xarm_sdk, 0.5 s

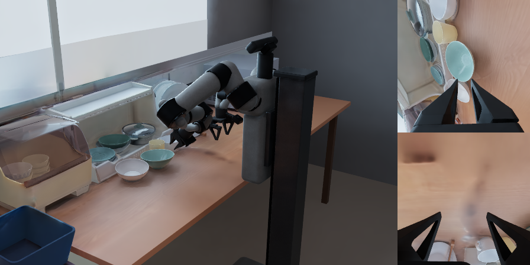R 337 -184 96, -5 0 -100, 0 100 0, 89. L 389 108 126, 66 -3 -75, -75 -3 -66, 26. Base. Camera -786 1539 858, 55 -76 -34, -81 -59 0
right.set_servo_cartesian([336.5, -183.8, 96.1, 179.8, -2.6, -179.8])
right.set_gripper_position(844)
left.set_servo_cartesian([388.7, 107.5, 126.4, -138.6, -2.8, -89.8])
left.set_gripper_position(249)
base.move(0.0, 0.0, 0.0)

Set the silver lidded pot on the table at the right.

left.set_servo_cartesian([387.9, 109.4, 128.2, -139.0, -2.6, -89.6])
left.set_gripper_position(261)
base.move(-0.3, 0.1, 0.0)
